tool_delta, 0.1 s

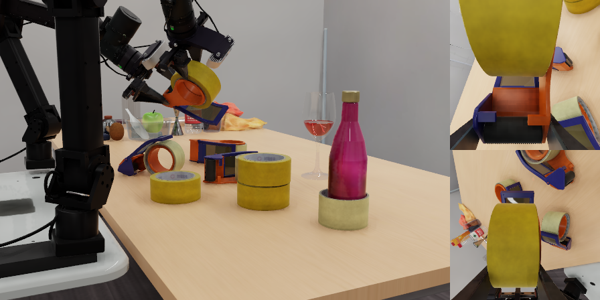R -74 27 1107, 11 74 66, -48 62 -62, 43. L -125 85 1210, 80 60 -1, -47 63 -62, 60. Camera 288, 0 18 98, 100 0 0

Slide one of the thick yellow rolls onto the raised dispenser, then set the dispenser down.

R500502499500500500457 L500502500500500500459
